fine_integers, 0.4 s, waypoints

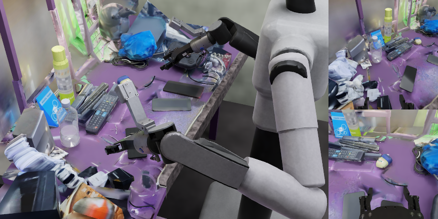R 462 -215 137, 79 13 -60, 17 -98 1, 70. L 392 346 217, 67 -43 -61, -55 -83 -2, 70. Camera 27 1017 930, 26 -74 -62, -94 -34 0
46202,-21534,13742,-27388,-2470,-13697,7040,39184,34592,21652,25013,-7653,12483,7040

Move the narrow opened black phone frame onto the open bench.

46202,-21534,13742,-27388,-2470,-13697,7040,42580,22980,12222,23390,-10877,10876,7040
